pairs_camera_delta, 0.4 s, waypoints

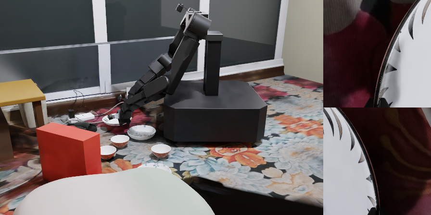R -259 40 2293, -41 89 -20, 32 35 88, 3. L -265 106 2127, -32 60 74, -31 -80 51, 5. Base. Camera 890, 0 -94 -34

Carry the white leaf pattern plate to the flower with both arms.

R: position x=+7 y=+27 z=+8 rotation rx=+0.5 ry=+1.0 rz=-0.8 grip=-3 | L: position x=+7 y=+25 z=+7 rotation rx=-0.8 ry=+0.4 rz=-1.3 grip=-5 | base forward=+0 left=+0 turn_left=-0.1
